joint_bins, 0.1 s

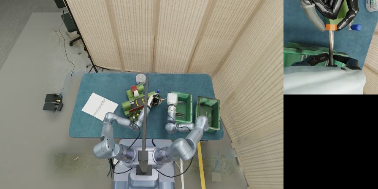R joints 43 -90 31 -121 -31 97 -76, 453 -194 232, 34 5 -94, 93 15 35, 9, tips 1 107 99, -20 120 129, -26 79 87, -42 75 79, -59 69 78. L joints -67 -112 -31 -90 27 69 -14, 441 -129 235, 16 -99 0, 99 16 0, 22, tips 2 93 115, 21 117 144, 30 69 105, 44 68 91, 58 62 77. Camera -152 -7 1407, 48 3 -88, 3 -100 -2

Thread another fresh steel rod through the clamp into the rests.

130 126 128 128 128 130 127 0 128 128 128 128 128 128 128 128 128 128 128 128 128 128 128 128 128 128 128 128 128 128 0 128 128 128 128 128 128 128 128 128 128 128 128 128 128 128
